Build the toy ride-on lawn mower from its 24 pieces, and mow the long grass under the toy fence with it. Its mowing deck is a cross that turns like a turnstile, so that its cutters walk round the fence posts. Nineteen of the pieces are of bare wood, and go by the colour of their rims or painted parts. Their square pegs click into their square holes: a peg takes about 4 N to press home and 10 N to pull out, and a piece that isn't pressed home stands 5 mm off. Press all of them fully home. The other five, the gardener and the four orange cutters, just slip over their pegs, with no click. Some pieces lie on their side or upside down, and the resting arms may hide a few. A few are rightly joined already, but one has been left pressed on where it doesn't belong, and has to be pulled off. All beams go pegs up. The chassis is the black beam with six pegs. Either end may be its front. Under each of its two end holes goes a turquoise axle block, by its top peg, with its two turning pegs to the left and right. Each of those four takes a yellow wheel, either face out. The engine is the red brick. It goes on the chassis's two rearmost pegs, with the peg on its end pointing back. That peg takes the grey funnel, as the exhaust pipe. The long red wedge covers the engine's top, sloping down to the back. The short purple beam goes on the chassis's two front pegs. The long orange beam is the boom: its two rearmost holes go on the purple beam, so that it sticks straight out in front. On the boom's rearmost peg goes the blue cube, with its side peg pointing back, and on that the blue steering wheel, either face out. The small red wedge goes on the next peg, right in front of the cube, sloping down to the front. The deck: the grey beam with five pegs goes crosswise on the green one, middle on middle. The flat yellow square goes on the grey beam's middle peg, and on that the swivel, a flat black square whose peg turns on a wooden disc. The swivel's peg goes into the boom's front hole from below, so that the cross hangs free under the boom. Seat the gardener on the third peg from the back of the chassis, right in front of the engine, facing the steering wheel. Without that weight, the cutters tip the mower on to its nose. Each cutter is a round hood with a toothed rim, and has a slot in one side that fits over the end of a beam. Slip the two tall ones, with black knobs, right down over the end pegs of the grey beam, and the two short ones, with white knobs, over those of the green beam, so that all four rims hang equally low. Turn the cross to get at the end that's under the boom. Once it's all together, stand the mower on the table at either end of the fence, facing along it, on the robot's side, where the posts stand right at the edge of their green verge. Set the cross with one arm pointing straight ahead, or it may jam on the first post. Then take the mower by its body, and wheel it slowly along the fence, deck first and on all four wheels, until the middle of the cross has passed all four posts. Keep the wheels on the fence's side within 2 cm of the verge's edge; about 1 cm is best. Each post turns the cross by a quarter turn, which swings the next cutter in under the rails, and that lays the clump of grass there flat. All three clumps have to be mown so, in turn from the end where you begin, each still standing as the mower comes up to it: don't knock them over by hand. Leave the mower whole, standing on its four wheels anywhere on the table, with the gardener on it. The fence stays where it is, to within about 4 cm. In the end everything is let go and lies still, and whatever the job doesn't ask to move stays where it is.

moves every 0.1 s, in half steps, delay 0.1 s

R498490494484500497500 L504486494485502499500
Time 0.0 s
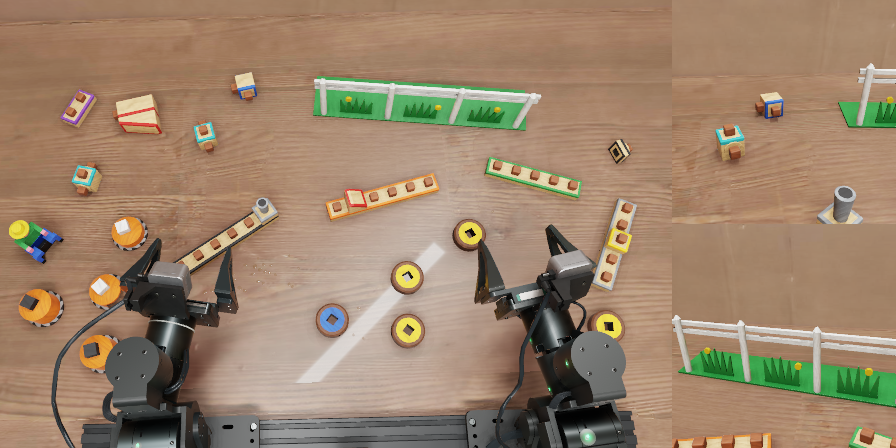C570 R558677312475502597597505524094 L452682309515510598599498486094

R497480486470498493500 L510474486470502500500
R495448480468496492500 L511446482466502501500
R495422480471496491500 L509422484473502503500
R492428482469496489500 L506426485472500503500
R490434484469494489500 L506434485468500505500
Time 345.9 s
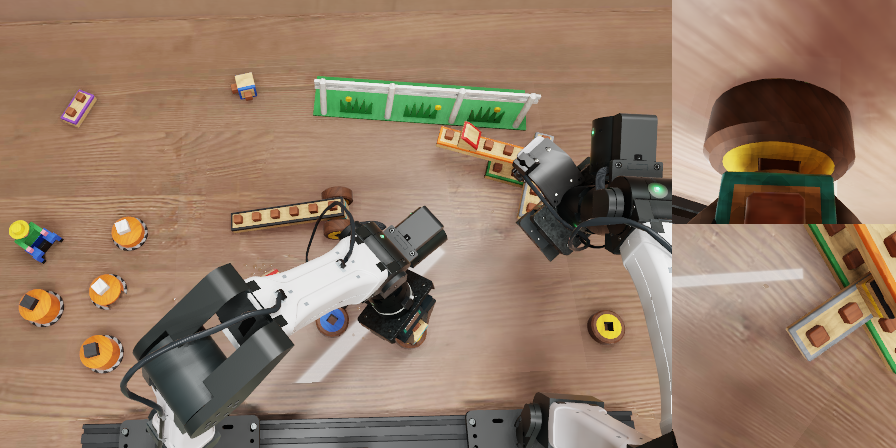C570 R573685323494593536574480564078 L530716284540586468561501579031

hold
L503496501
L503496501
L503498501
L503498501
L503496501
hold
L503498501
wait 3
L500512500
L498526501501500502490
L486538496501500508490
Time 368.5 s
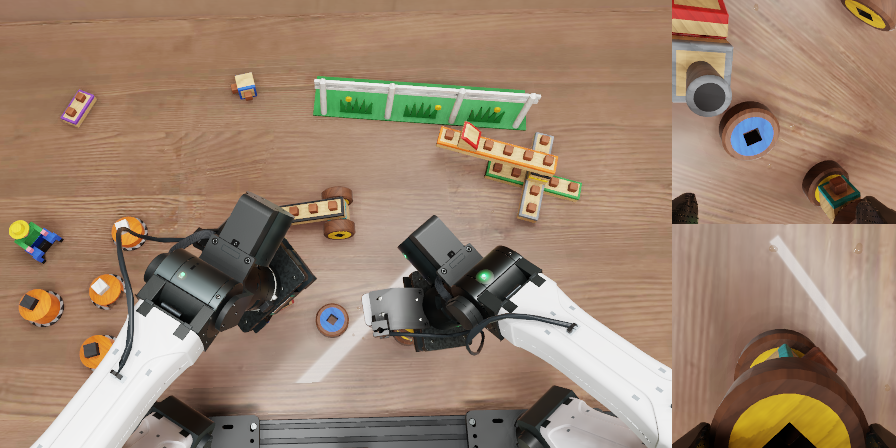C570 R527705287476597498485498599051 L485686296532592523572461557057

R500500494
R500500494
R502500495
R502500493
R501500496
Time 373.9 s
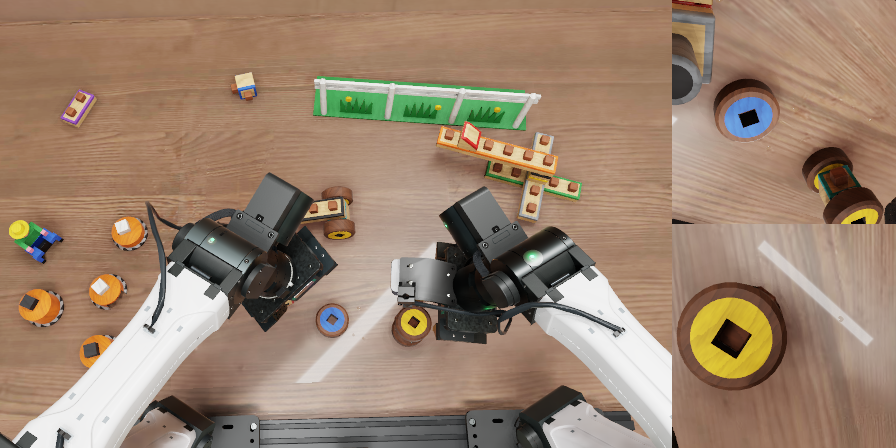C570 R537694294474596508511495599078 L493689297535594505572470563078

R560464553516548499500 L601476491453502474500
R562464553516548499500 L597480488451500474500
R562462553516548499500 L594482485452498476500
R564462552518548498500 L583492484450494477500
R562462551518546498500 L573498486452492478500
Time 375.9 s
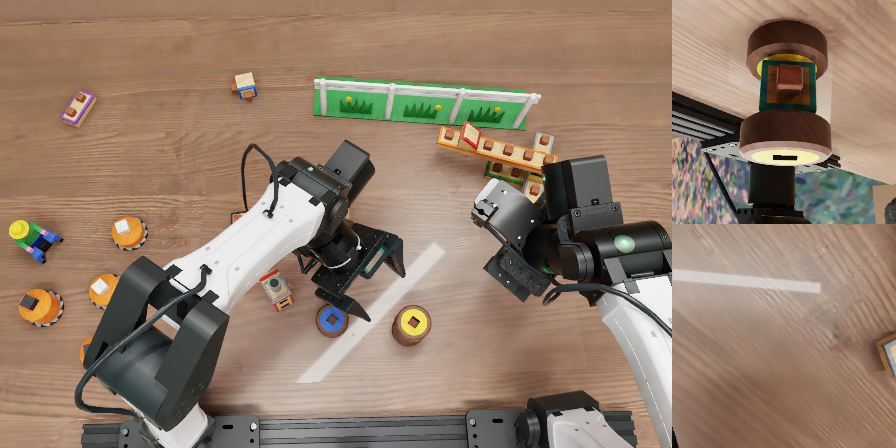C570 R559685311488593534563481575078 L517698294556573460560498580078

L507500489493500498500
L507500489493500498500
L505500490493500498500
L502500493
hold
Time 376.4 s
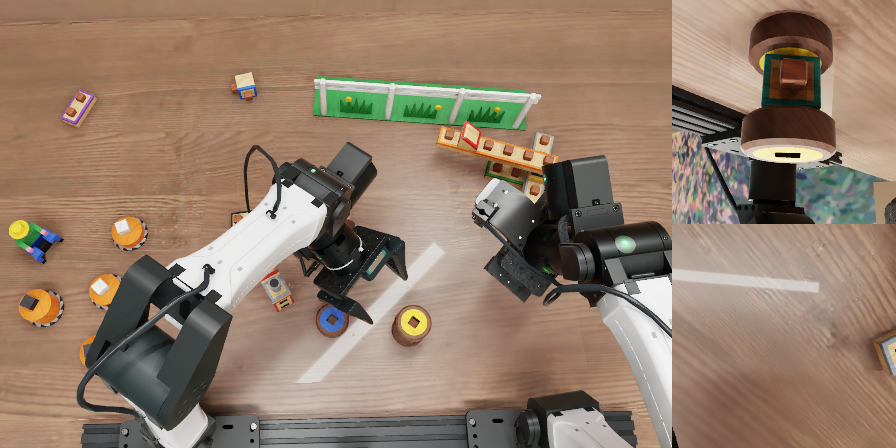C570 R559685311488593534563480575078 L518698293556571458560500580078

hold
hold
hold
L525508487500508500500
L553516476502514499500
L553514476502514499500
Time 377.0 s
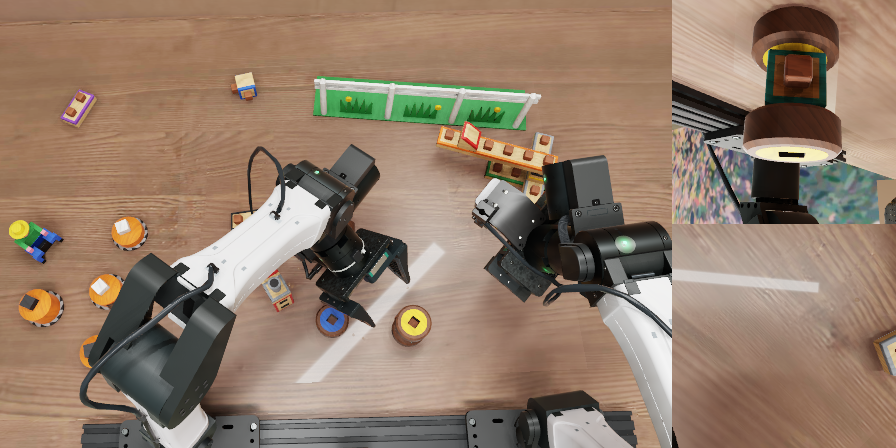C570 R559685311488593534563480575078 L521700290554571455563501578078

L535522480501506502500
L520526491501500502500
L512536485497498503500
L501532483494498506500
L504526486496498506500
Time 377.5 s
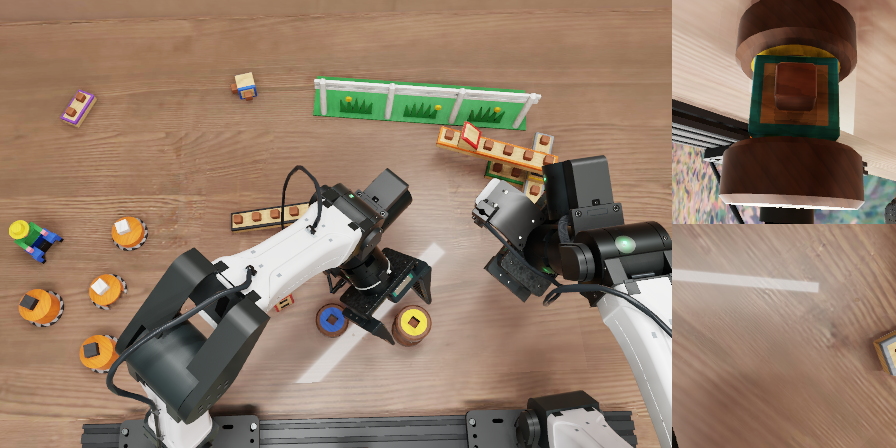C570 R559685311488593534563480575078 L526706285552571452566503575078

L511518490
L513520489
L509518489
L506516494
L503510497
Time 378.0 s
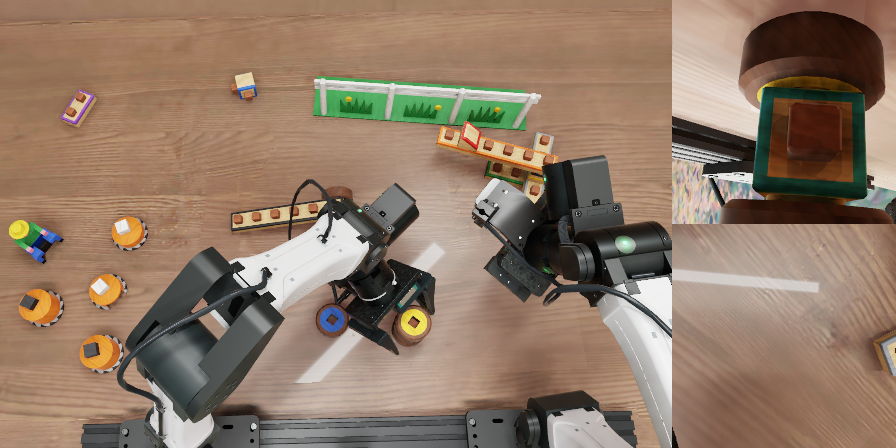C570 R559685311488593534563480575078 L529710283552571452566503575078

L502506499
L502500506504498499500
L505496513505498496500
L504494518505498496500
L503492516505498496500
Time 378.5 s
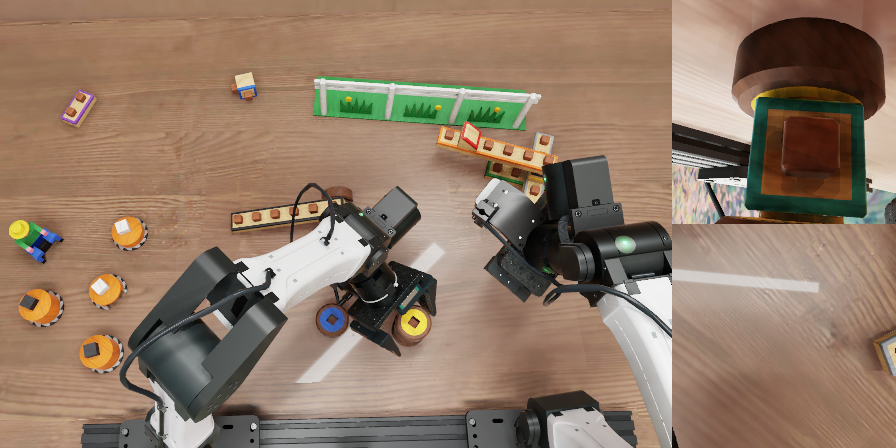C570 R559685311488593534563480575078 L529711283552570452565503576078

L503492516505498496493
L503492514505498496493
L503492514
L502492512
L501492510
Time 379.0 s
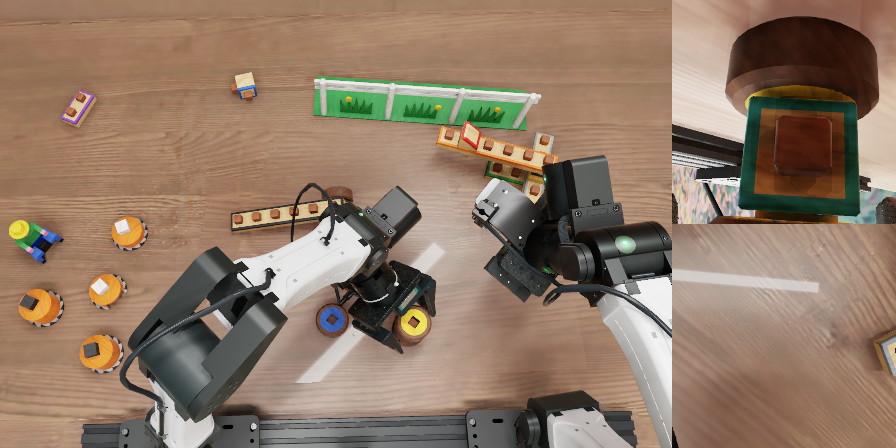C570 R559685311488593534563480575078 L530711283553570453565502576071

L503494509
L503494509504498499495
L501494508504500499495
L501494508
L501494508
L501494508
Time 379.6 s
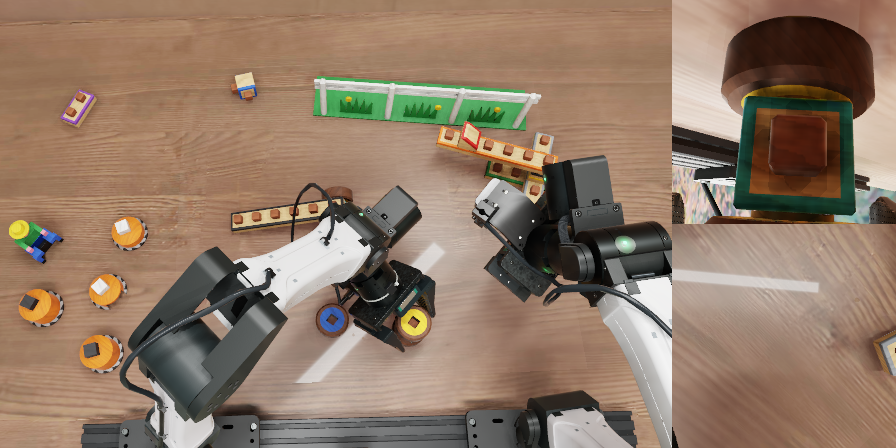C570 R559685311488593534563480575078 L530711284553570453565502576067

L503494508
L503494508504500499494
L502494506504500499494
L501496504
hold
L501496502
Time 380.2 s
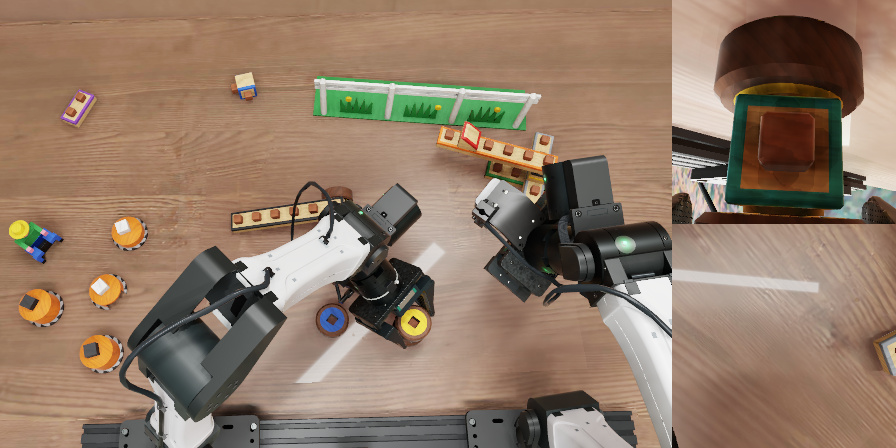C570 R559685311488593534563480575078 L530710284554571454565501576061

L501496502
L501496502500500500460
L500498500500500500460
L500500500500500500460
L499500498500500500460
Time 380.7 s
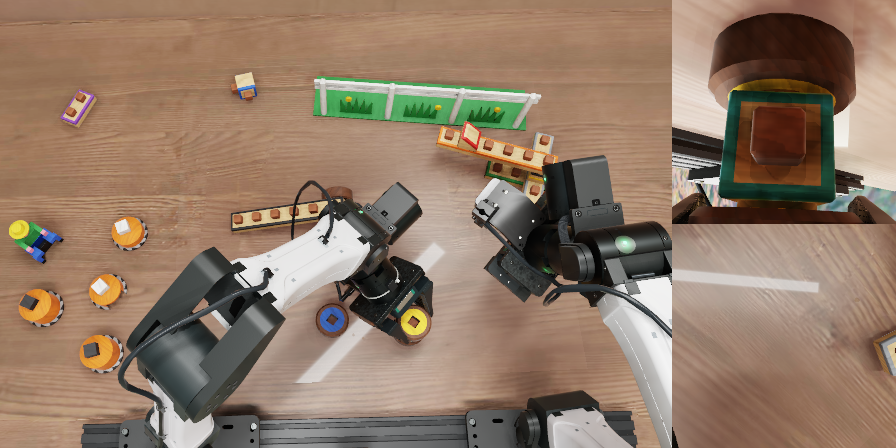C570 R559685311488593534563480575078 L530710285554571455565500576051

L499500498499500498460
hold
L499500496
L498500494
L499500496
L499502496
L498502494
L498502494
L498502494
L498502494
L499502496
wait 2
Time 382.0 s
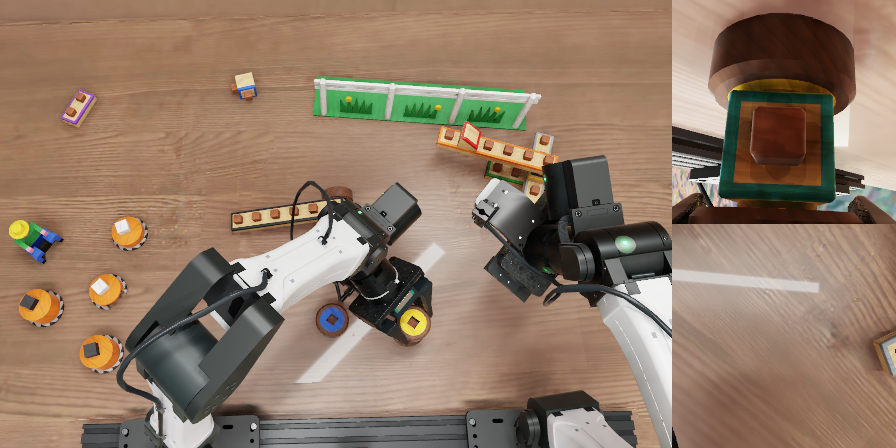C570 R559685311488593534563480575078 L530710285554571454565500576051

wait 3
L504482505502500499490
L509462508505500496490
L511442509508504493490
L513428508511506490490
L511418507520516485490
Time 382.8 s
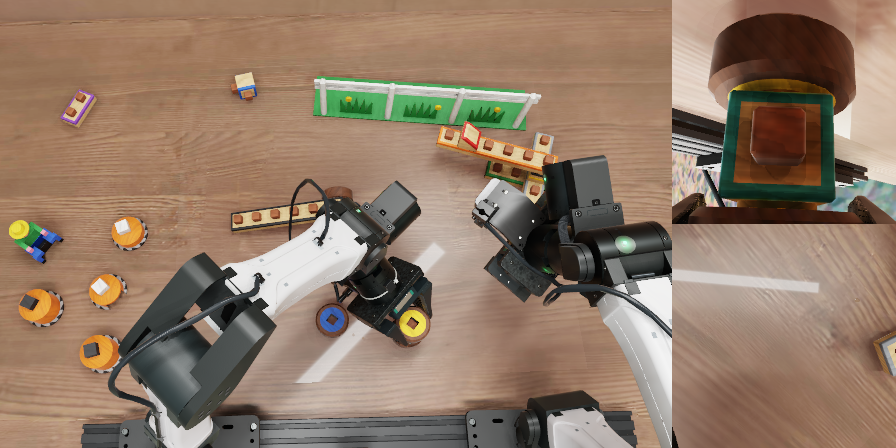C570 R559685311488593534563480575078 L529704284554571454565499576051

L505414502526524483490
L501408516535528478490
L498408532543528473490
L481430557548522473490
L464454574549516475490
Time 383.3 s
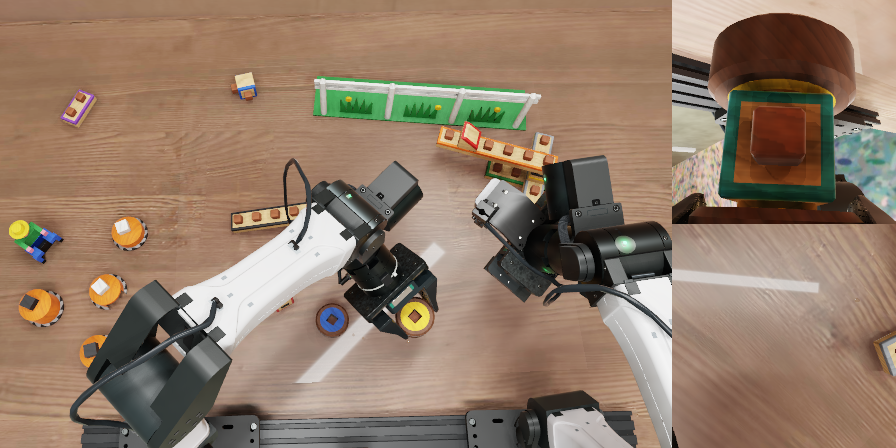C570 R559685311488593534563480575078 L527688286557571458573478565051

L464474567540510482490
L459486567540508486490
L455492566541508490490
L445498567540506493490
L440504567540504495490
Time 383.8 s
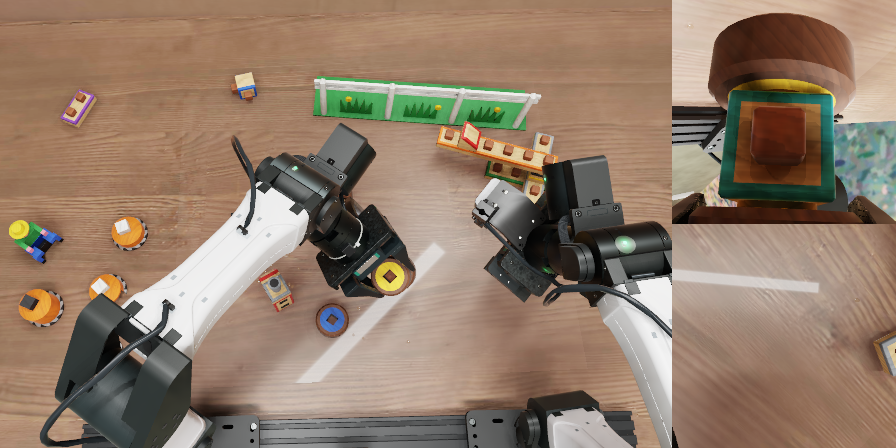C570 R559685311488593534563480575078 L518684300565571474570456556051

L437508564541504497490
L435508564542504498490
L432508561540504501490
L430508562541504503490
L430508560542504505490
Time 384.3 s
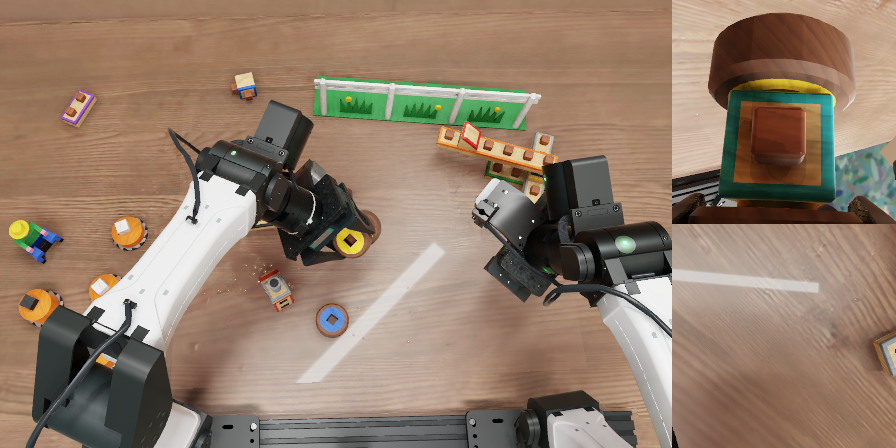C570 R559685311488593534563480575078 L505685313569572492567441546051

L452506540531506504490
L449506536530506507490
L441506543530504509490
L428504554537502509490
L448504539529504509490
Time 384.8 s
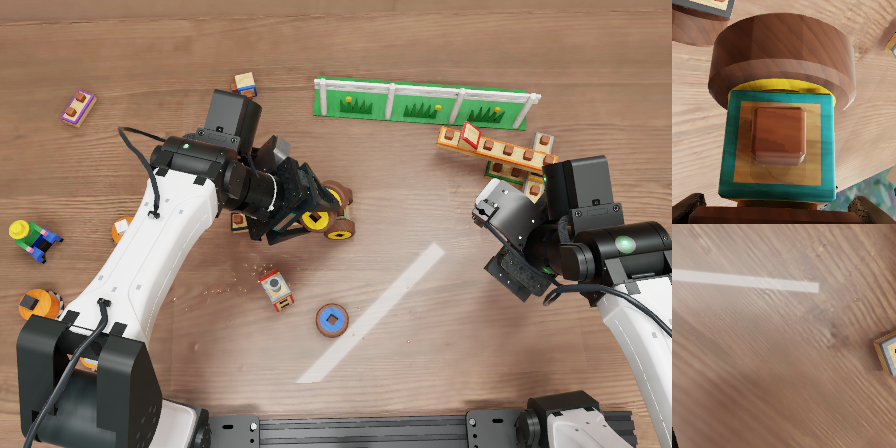C570 R559685311488593534563480575078 L493685322569572506566433534051

L446506535529504511490
L439506538530504513490
L421504548535502516490
L442504535528504514490
L441504533529504516490
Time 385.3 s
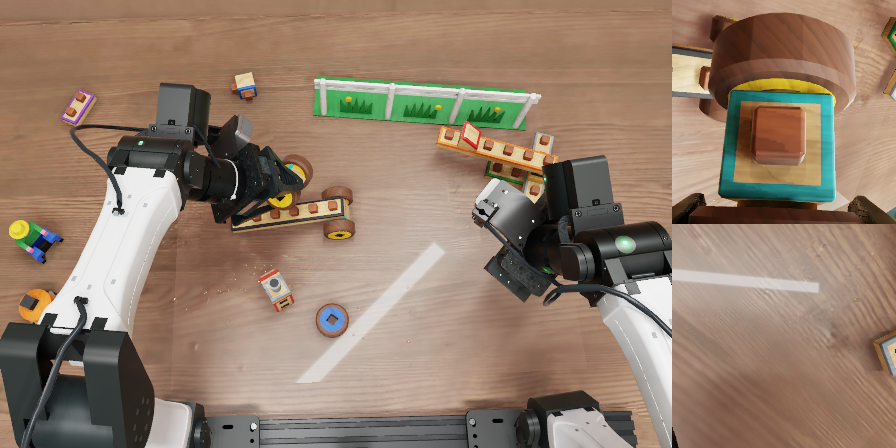C570 R559685311488593534563480575078 L481685330566572520569431523051

L434504535529504518490
L419504542532504521490
L439504531525504517490
L439504531525506519490
L430504536526506521490
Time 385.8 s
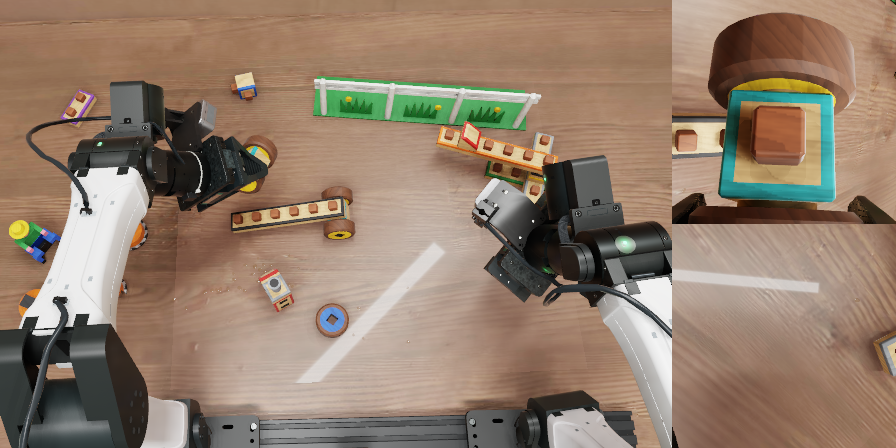C570 R559685311488593534563480575078 L469685335562572531573433512051

L415504542529504524490
L436504536524504521490
L434504537523506524490
L426506538524506526490
L409504544527504529490
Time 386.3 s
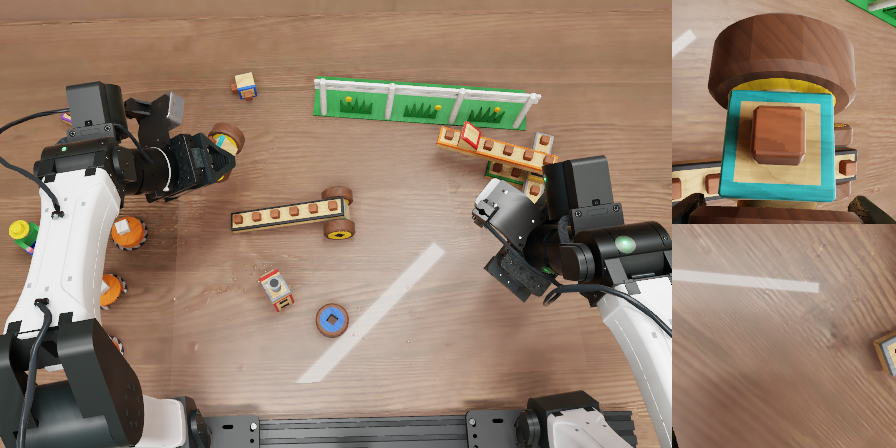C570 R559685311488593534563480575078 L455685339555572541579439501051

L429504539521504525490
L430502536521506525490
L422502537522506528490
L404500541525506531490
L429500535519506525490
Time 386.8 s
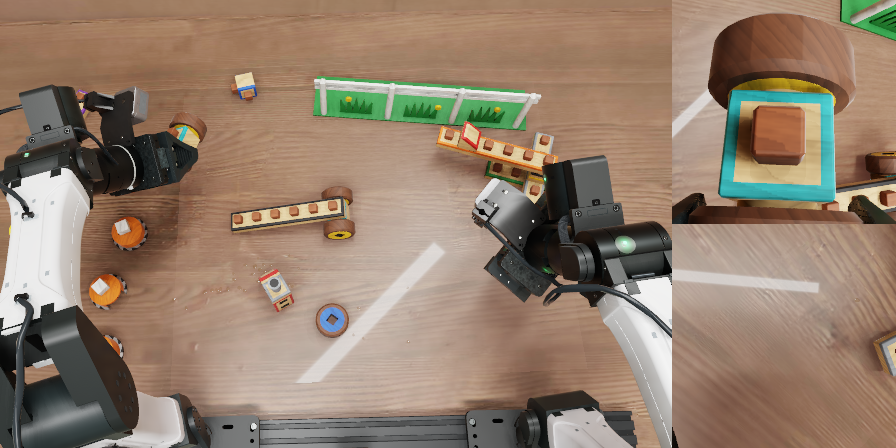C570 R559685311488593534563480575078 L441685344546572551586450493051

L433514533520510529490
L429528533523514537490
L436530524517512530490
L455560511513516532490
L473586509513522533490
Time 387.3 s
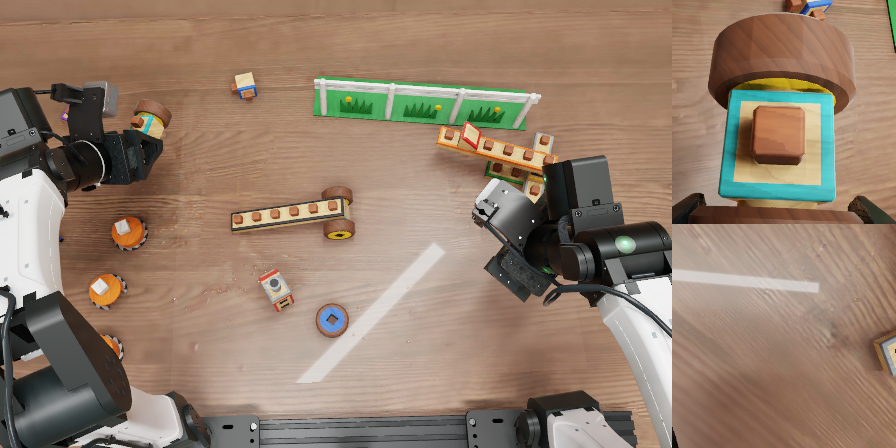C570 R559685311488593534563480575078 L429686349538570561592468480051

L484584501505520528490
L490596495501520527490
L492592501508522529490
L494592500506520525490
L496590495501518523490
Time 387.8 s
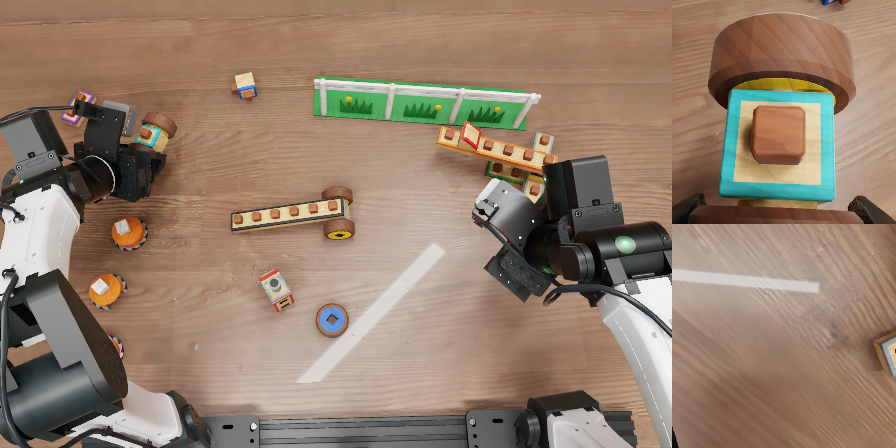C570 R559685311488593534563480575078 L428701349535569564593486465051

L496578495501516521490
L497568497500514519490
L497560497499512517490
L497552499498510513490
L499548498497506510490
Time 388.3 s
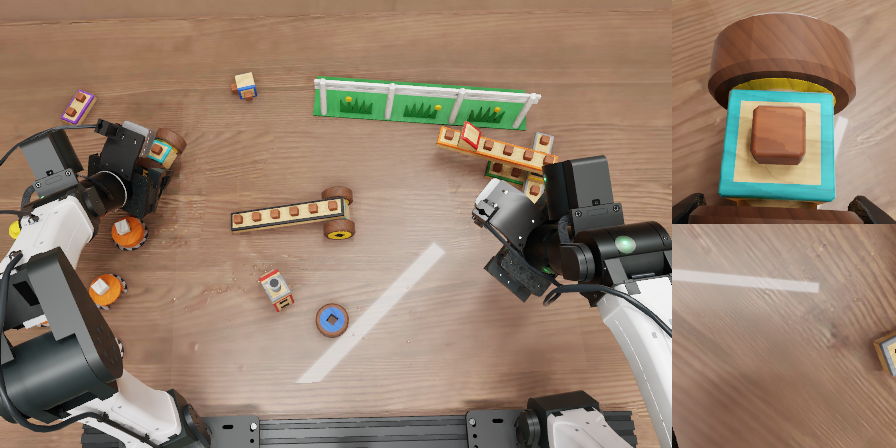C570 R559685311488593534563480575078 L428709349533569564590497456051

L499546498496504508490
L499546496493502504490
L499546496493502504490
L499546498493500504490
L499542498493500504490
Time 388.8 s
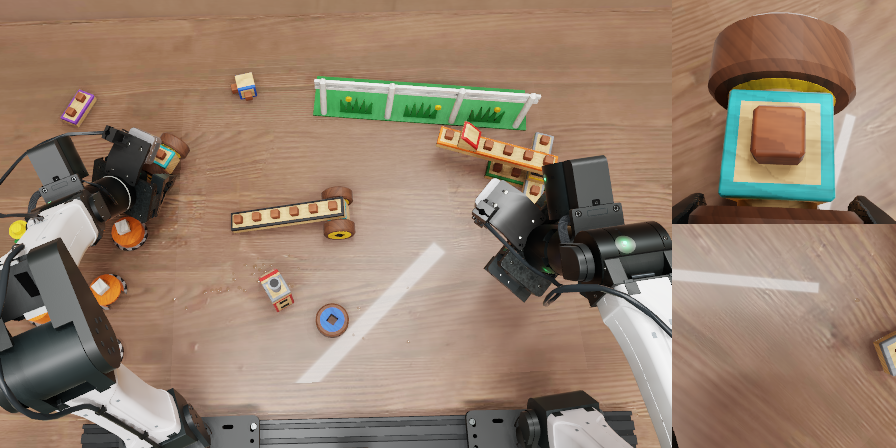C570 R559685311488593534563480575078 L428713349533569565589500454051

L499536496492500503490
L499530498492500503490
L499526498492500503490
L499526498492500503490
L499526498492500503490
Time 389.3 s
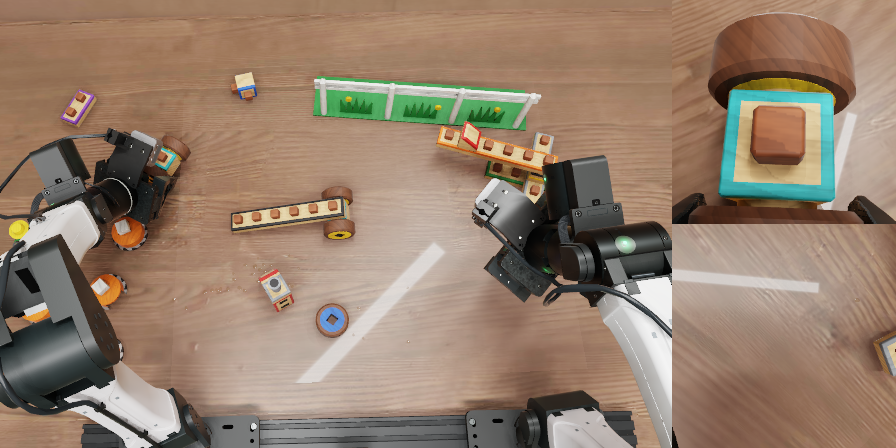C570 R559685311488593534563480575078 L428715349533569564589500454051

L498522501
L499510503
L497502503
L498496505
L499496504
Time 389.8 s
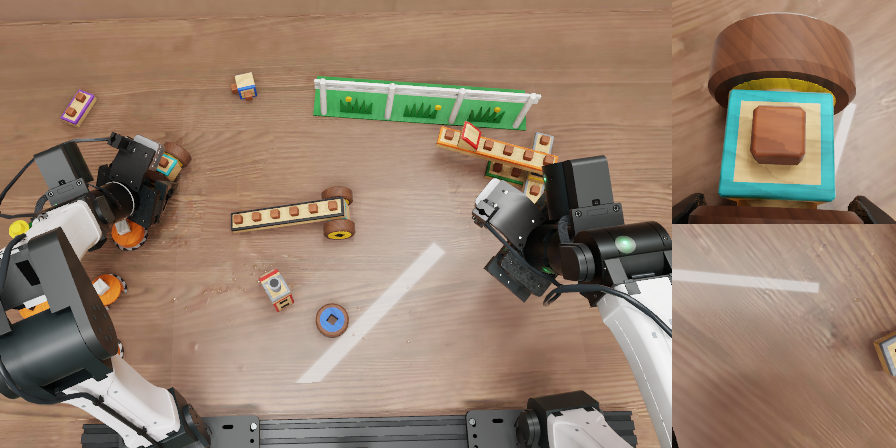C570 R559685311488593534563480575078 L427718348532572562589499455051

L499496504
L499496504
L499496504
L499496504
L499496504
L499496504
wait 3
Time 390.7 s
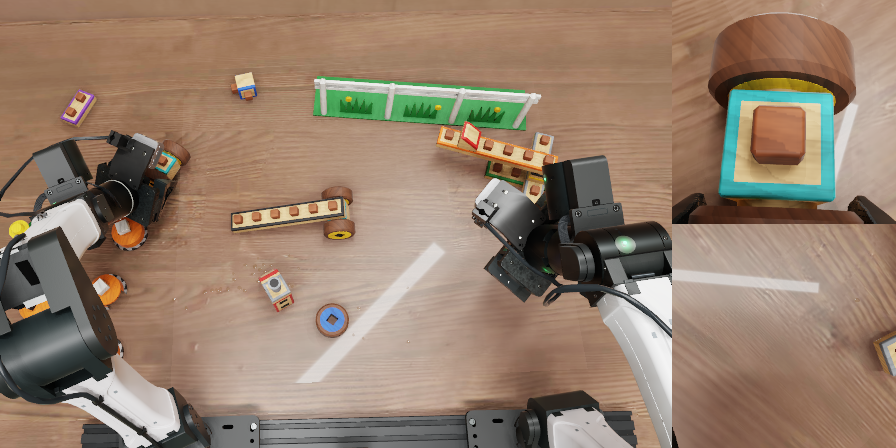C570 R559685311488593534563480575078 L427717349532572562589500455051

hold
L504514494497500497490
L508530487494500496490
L508530491
L506522494499500496490
L504510499504500499490
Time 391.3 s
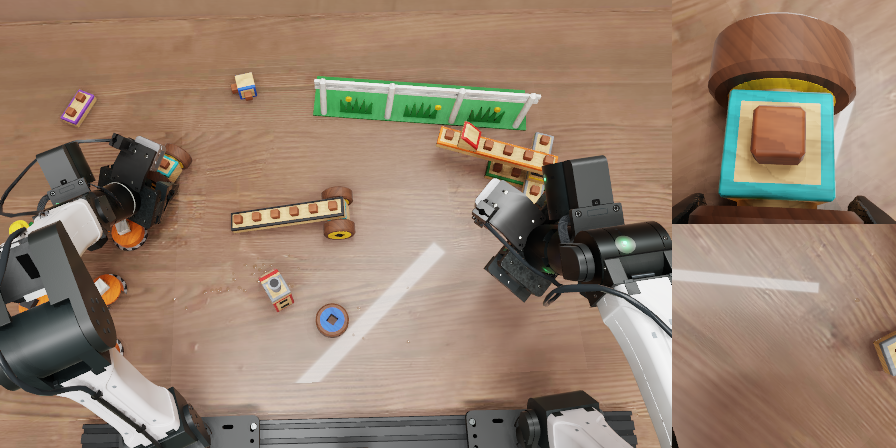C570 R559685311488593534563480575078 L427720349532572561589499455051

L503504501504500499490
L505506496501500497527
L506508494499500498528
L506508494499500498522
L506508492
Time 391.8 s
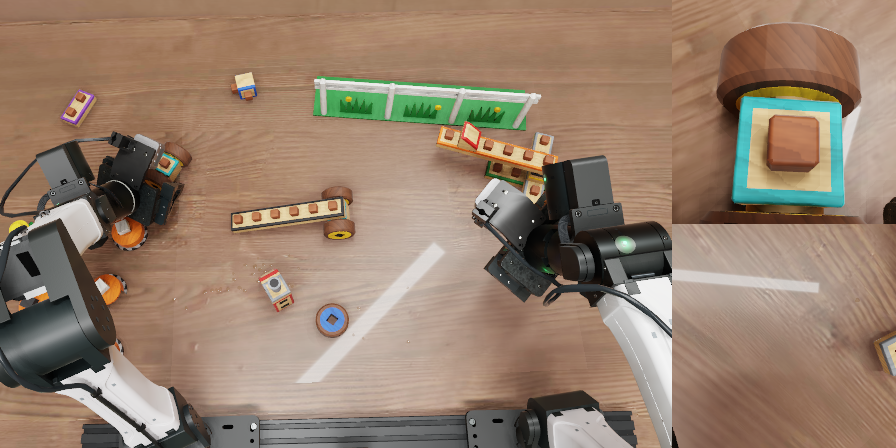C570 R559685311488593534563480575078 L426720350531571563589501455078

L508508491
L508508491
L507510489
L507510489
L500500481499498496500
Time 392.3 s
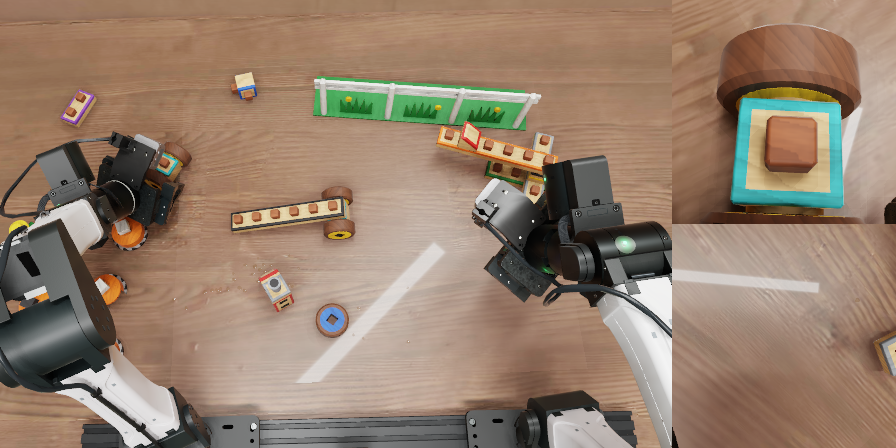C570 R559685311488593534563480575078 L426720350531571563589501455078

L491488473
L485472467
L478452465
L472428474504494499500
L474418479499490496500
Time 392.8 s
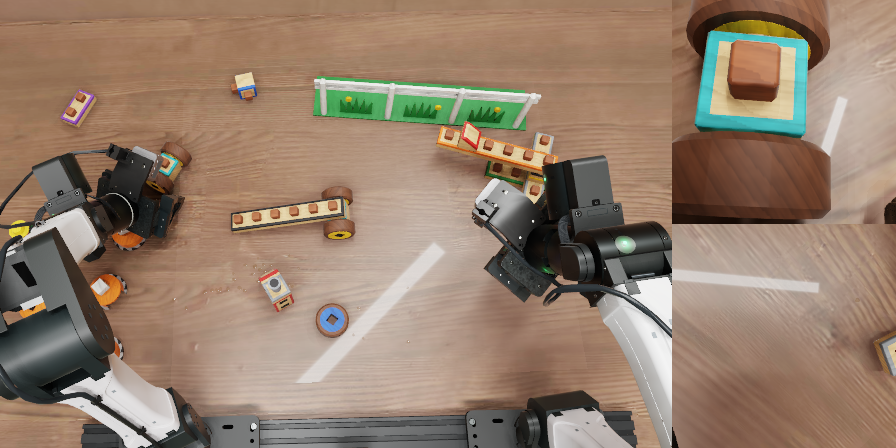C570 R559685311488593534563480575078 L426719342534573560590494456078

L481422494495482491500
L482420515494474489500
L484422520489466487500
L486428520485462486500
L489434518483460487500
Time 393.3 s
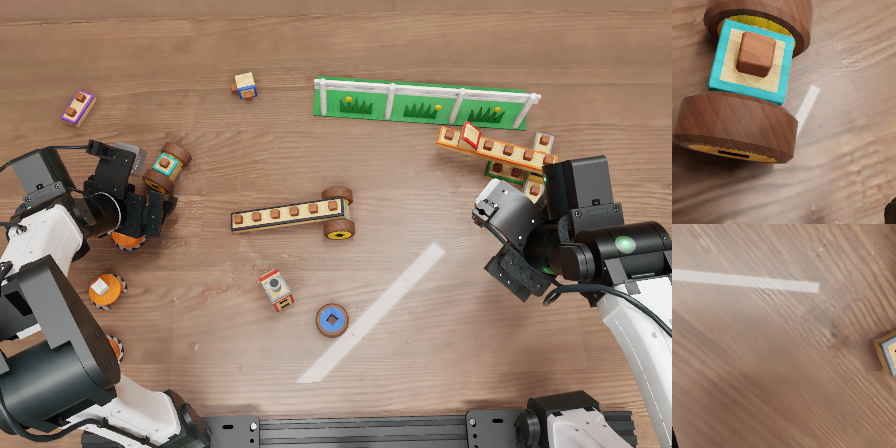C570 R559685311488593534563480575078 L426711339535577554593478471078

L498438518481460487500
L503442516479458488500
L503444516479458488500
L505446515480456490500
L509450514480456490500
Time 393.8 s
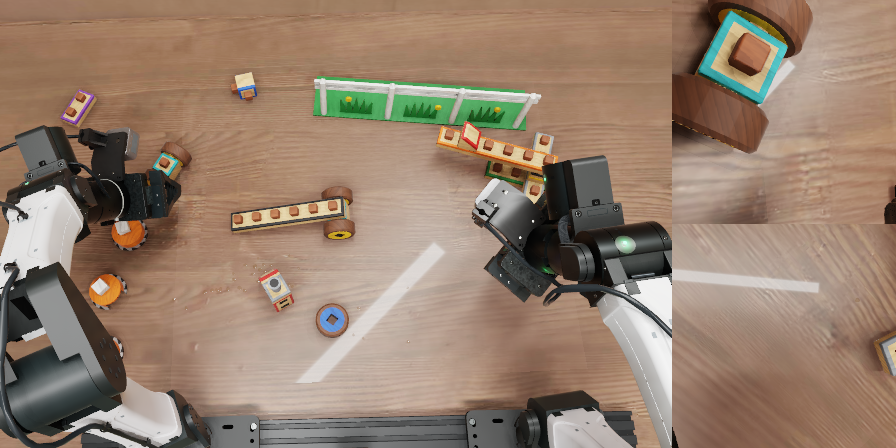C570 R559685311488593534563480575078 L430707338534583545593463499078

L513452513478456493500
L515454512478454493500
L515454514479454494480
L515456512479454494480
L515456512478452497491
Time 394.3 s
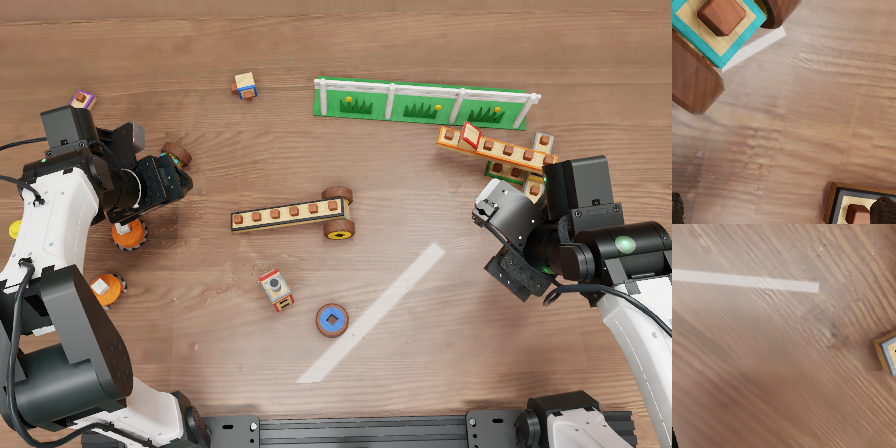C570 R559685311488593534563480575078 L438704337533588534586457529058

L517460511478452499500
L518462511479450501500
L517466507477450501500
L517468507476450504500
L515470507479448505500
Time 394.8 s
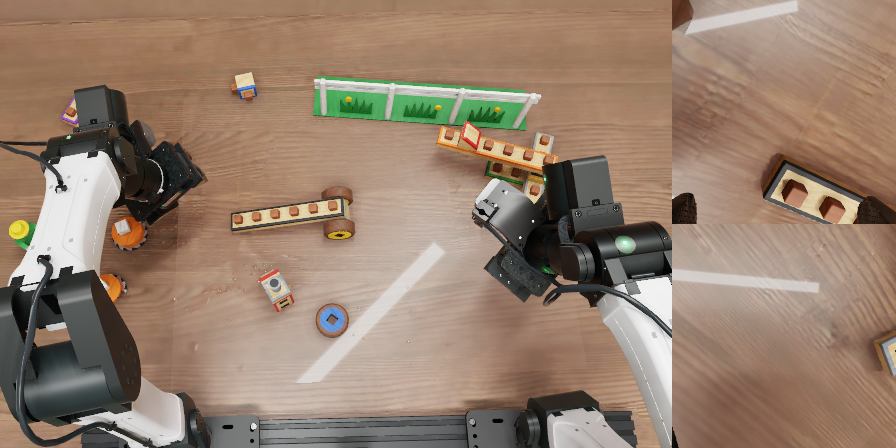C570 R559685311488593534563480575078 L445700336529593524573462557058

L517476507477448506500
L518480502475446506500
L518480504478446510500
L519478506479446512500
L518478504482446515500
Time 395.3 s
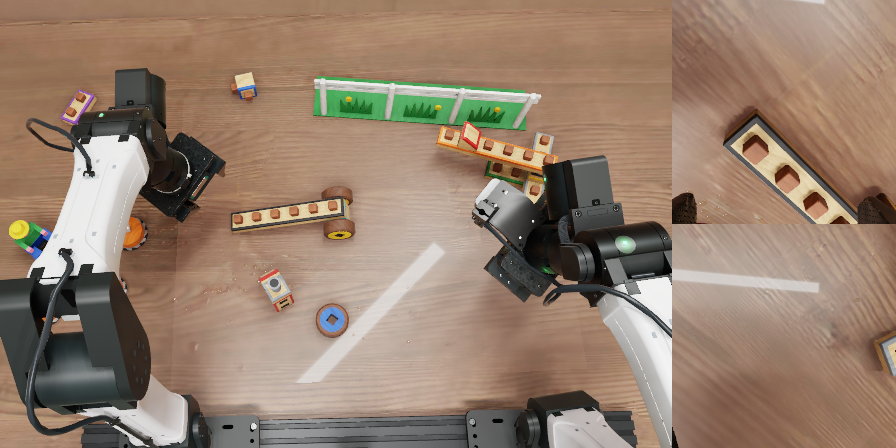C570 R559685311488593534563480575078 L453698335523596514553475581058

L516480505482444517500
L517480501483444518500
L516480503486444520500
L518480502488444521500
L518480502489444523500
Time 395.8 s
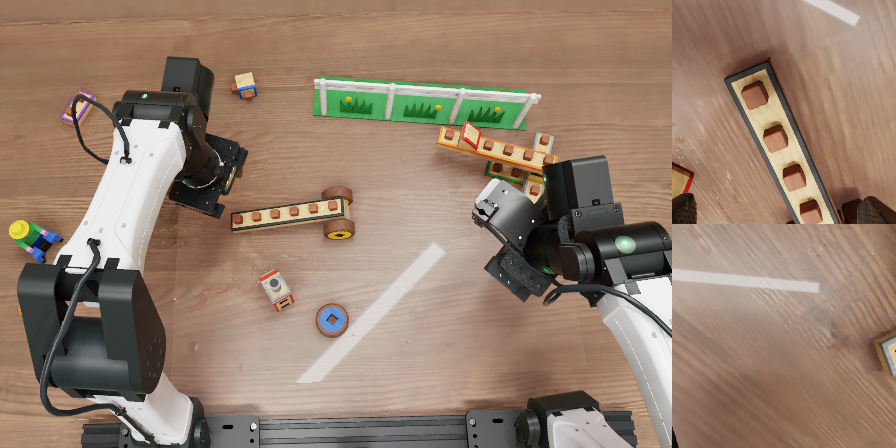C570 R559685311488593534563480575078 L461696332514599505529492595058

L506482506494456519500
L503482509498460520500
L500482506498462520500
L506482504500466519500
L501484508501474516500
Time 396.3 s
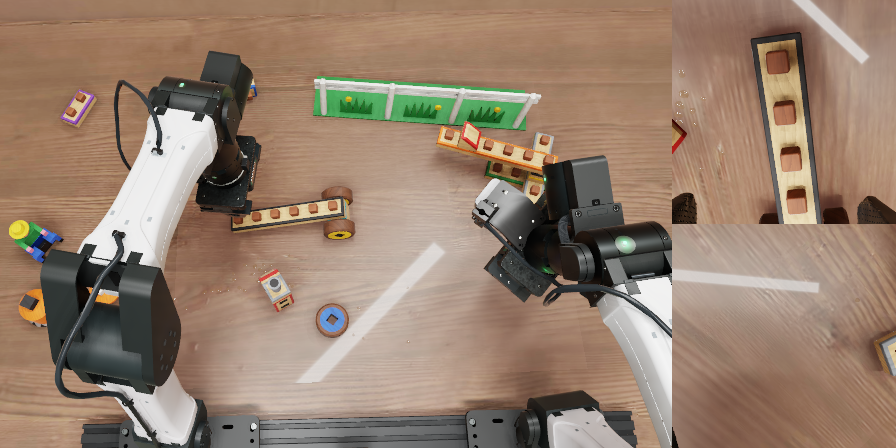C570 R559685311488593534563480575078 L466695331505600500506500600058

L492492509503480514500
L489498510505484513500
L491504510504488511500
L494508506502490512500
L491512505501492510500
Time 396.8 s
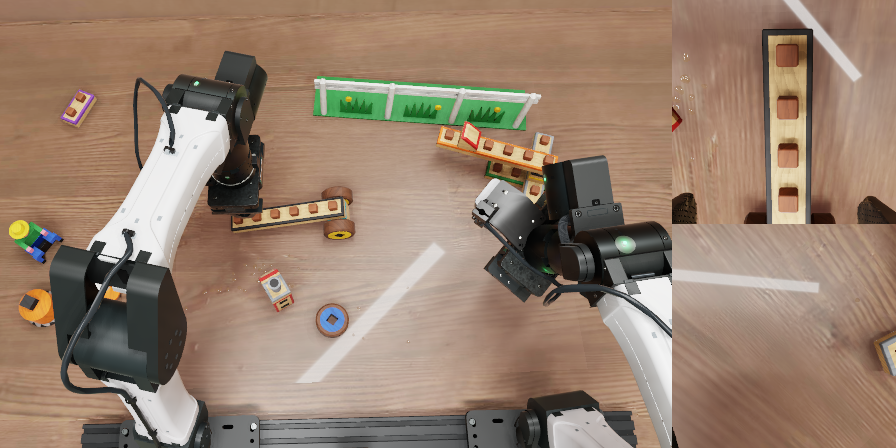C570 R559685311488593534563480575078 L467695331503600499497501600058

L490508501499494511500
L487506498499496511500
L487504498499498511500
L487504498501498510500
L487504498499500509500
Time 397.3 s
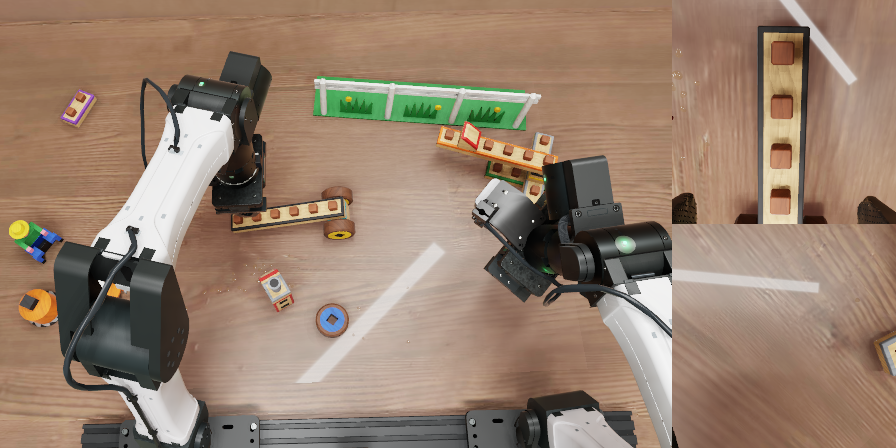C570 R559685311488593534563480575078 L468696331502600500495500600058

L487502498499500509500
L490500501501500508500
L492500503
L496500501
hold
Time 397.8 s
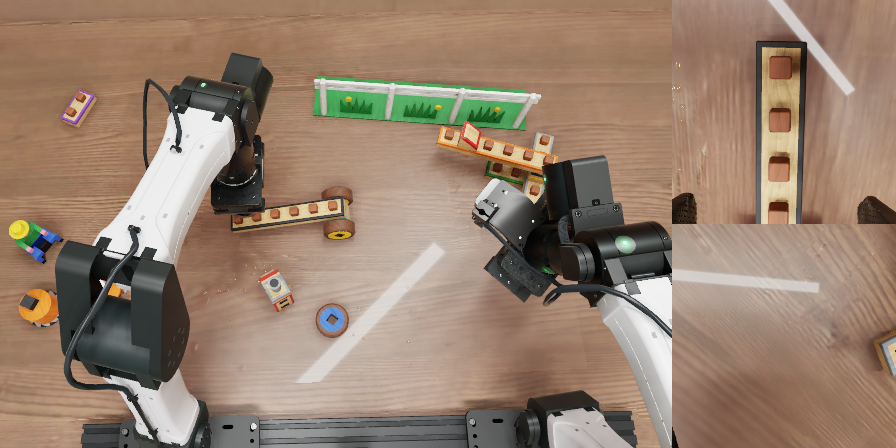C570 R559685311488593534563480575078 L466697332498600500495500600058

hold
hold
hold
L509524497
L518550492497502499500
L514576485494502500500
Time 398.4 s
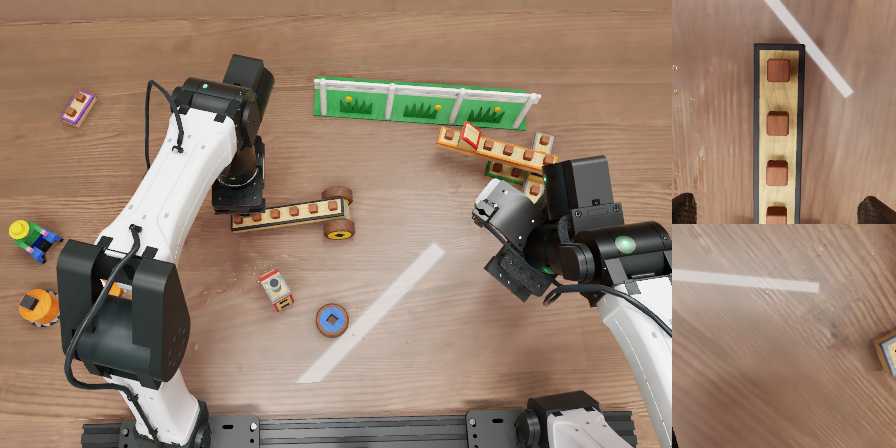C570 R559685311488593534563480575078 L467700332498600501496499600058

L506584481490498501500
L500572481492496501500
L497560486494496500500
L496548493
L494536496
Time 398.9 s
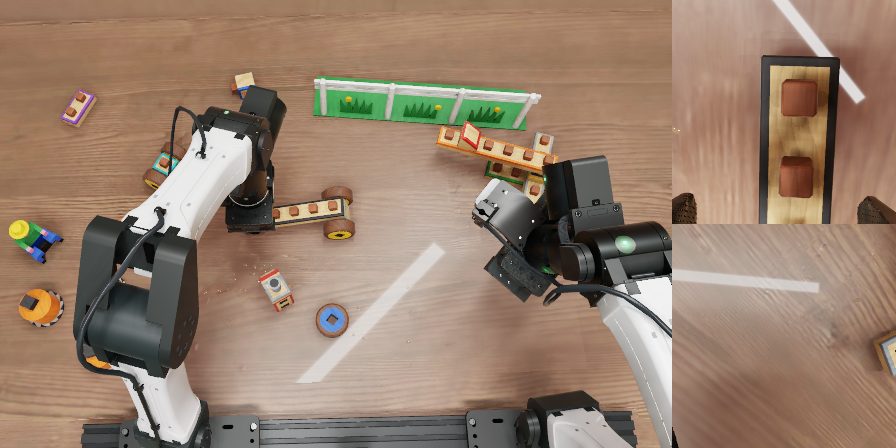C570 R559685311488593534563480575078 L468714330497600497495502600058

L494532494
L494528496500496500500
L494528494
L494526494
L494520494
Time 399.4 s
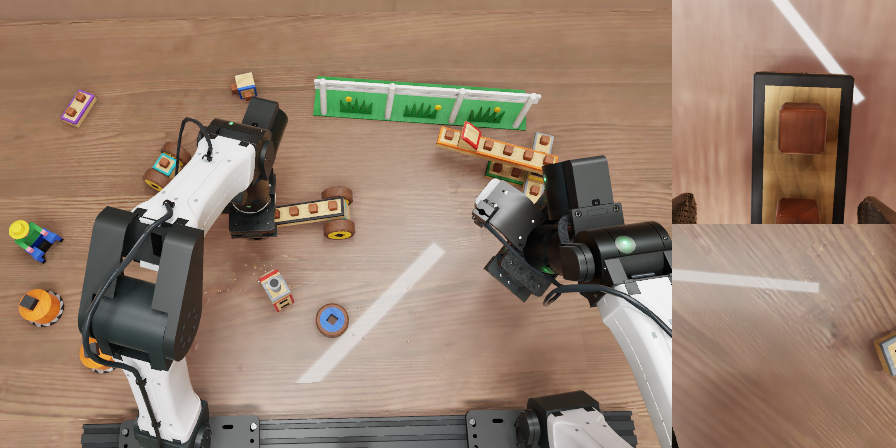C570 R559685311488593534563480575078 L468720329497600497494502600058

L492514496
L492508496
L497502503502500499500
L501500508
L502498512506500498500
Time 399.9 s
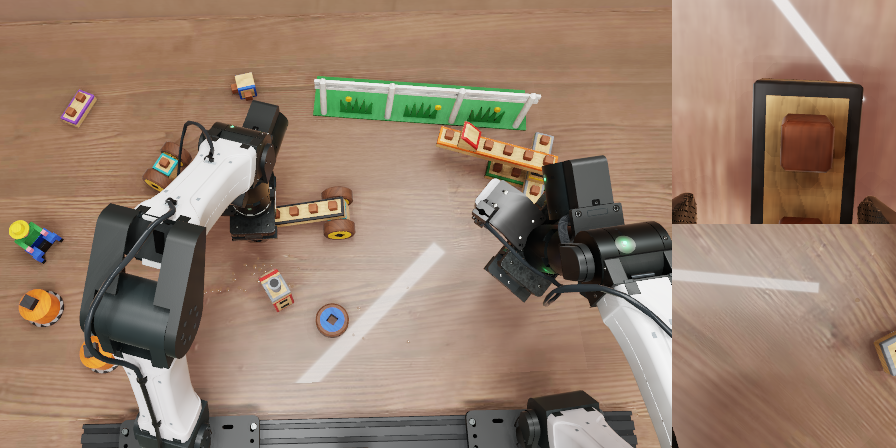C570 R559685311488593534563480575078 L468721329497600497494502600058

L502496512506500498493
L501496508504500499493
L499496504
L500496506
L500496506
